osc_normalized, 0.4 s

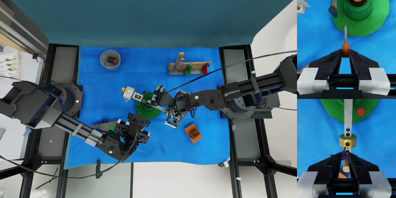R -71 -95 120, -1 13 -99, 92 -38 -6, 11. L -118 72 76, 58 -12 -80, -38 -92 -14, 12. Camera -167 21 772, 23 -2 -97, 0 -100 2

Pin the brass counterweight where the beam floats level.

[-0.003, 0.006, -0.006, 0.014, 0.002, -0.004, 1.00, 0.000, 0.000, 0.000, 0.000, 0.000, 0.000, 0.88]
